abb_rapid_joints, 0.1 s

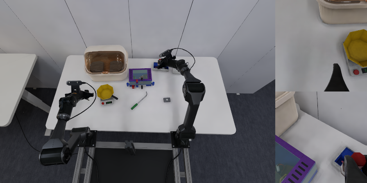R joints 1 119 -86 66 29 -87, 552 -197 176, 64 48 -59, 60 -80 -1, 17. L joints 5 52 -33 -4 35 6, 250 323 233, 64 3 -77, 3 -100 -1, 45. Camera -175 -42 1079, 45 2 -89, 1 -100 -2
T_ROB_R: MoveAbsJ [1.2,118.9,-85.8,66.1,29.0,-87.4], vmax, fine, tool0;
T_ROB_R: g_MoveTo 17.1;
T_ROB_L: MoveAbsJ [5.2,51.7,-32.5,-3.9,34.6,6.4], vmax, fine, tool0;
T_ROB_L: g_MoveTo 45.1;

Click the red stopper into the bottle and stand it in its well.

T_ROB_R: MoveAbsJ [-2.3,132.3,-101.2,64.9,33.7,-88.3], vmax, fine, tool0;
T_ROB_R: g_MoveTo 0.0;
T_ROB_L: MoveAbsJ [9.8,52.9,-33.6,-4.7,38.7,7.2], vmax, fine, tool0;
T_ROB_L: g_MoveTo 46.2;
